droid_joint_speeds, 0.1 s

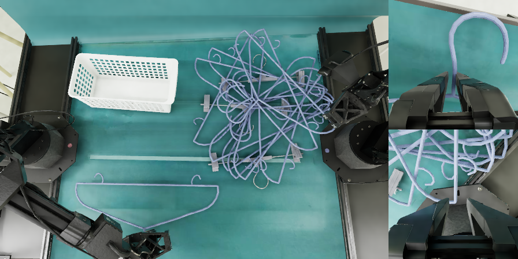R joints -39 -46 61 -3 74 13, 85 -381 126, 4 -2 -100, 62 -78 4, 17. L joints -39 22 12 0 56 39, -260 146 41, 1 1 -100, -21 98 1, 4. Camera -144 5 799, 26 1 -97, 0 -100 -1

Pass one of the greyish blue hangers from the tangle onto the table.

[-0.05, 0.29, 0.36, -0.01, -0.65, 0.00, 0.70, -0.01, 0.11, 0.06, 0.00, -0.17, 0.00, 1.00]
